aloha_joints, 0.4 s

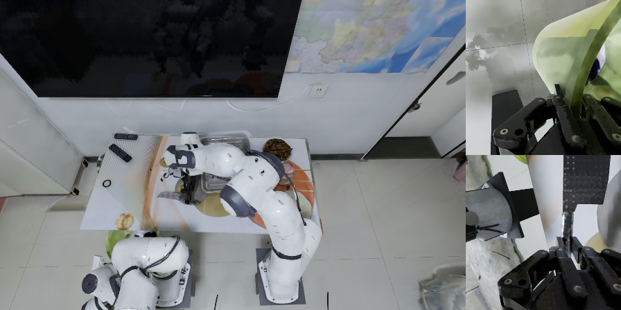R joints 51 28 -9 -111 34 107 127, 291 176 645, -61 8 -79, 75 -25 -61, 17. L joints -1 -67 144 -152 110 149 131, 45 487 416, 35 -7 -93, 93 -8 36, 20. Camera -164 -10 1797, 53 -3 -85, -2 -100 2
[-0.023, -1.175, 2.512, -2.656, 1.915, 2.607, 2.292, 0.23, 0.889, 0.483, -0.153, -1.929, 0.593, 1.865, 2.220, 0.20]

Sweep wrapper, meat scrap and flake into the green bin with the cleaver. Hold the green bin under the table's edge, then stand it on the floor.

[-0.073, -1.265, 2.566, -2.544, 1.920, 2.608, 2.361, 0.00, 0.874, 0.417, -0.214, -2.021, 0.507, 1.941, 2.175, 0.00]
